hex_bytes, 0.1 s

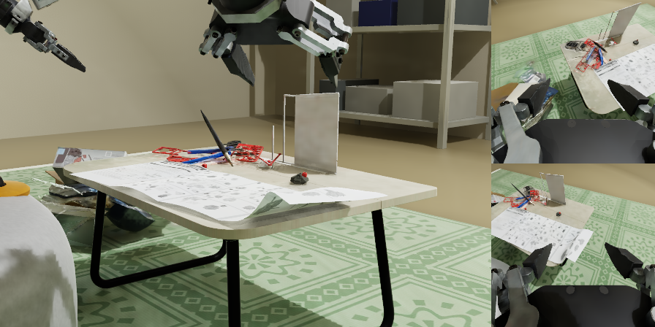R 48 34 634, 34 60 73, 91 -1 -42, 86. L -287 38 1122, 74 63 22, 27 2 -96, 92. Camera 198, 0 18 98, 100 0 0

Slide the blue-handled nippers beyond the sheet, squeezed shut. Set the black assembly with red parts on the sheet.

86F8188FE9007E670932785688290D7CF7D48360C6
